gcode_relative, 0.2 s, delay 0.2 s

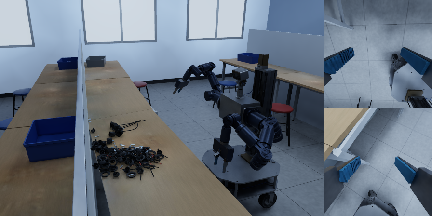R 348 -639 128, 32 -42 -85, -84 -53 -5, 69. L 469 436 -39, 11 2 -99, 2 -100 -2, 92. Base. Head 0 12. Camera 1255 1682 871, -29 -89 -34, -95 31 0

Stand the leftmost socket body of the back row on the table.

T1 G91 G1 X13.7 Y15.9 Z5.5 A-2.1 B0.0 C2.3 S68.5
